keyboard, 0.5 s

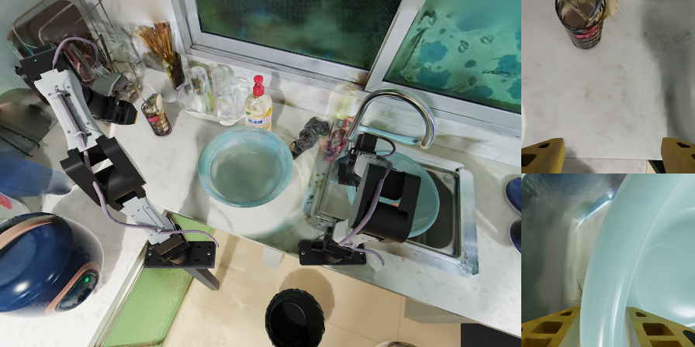R 321 832 443, 18 94 30, 97 -11 -23, 25. L -380 588 507, 19 91 37, 96 -10 -25, 61. Camera 849, 1 87 49, 100 -1 0

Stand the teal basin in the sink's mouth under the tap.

R> a1 f1 s1 z33 L> x1
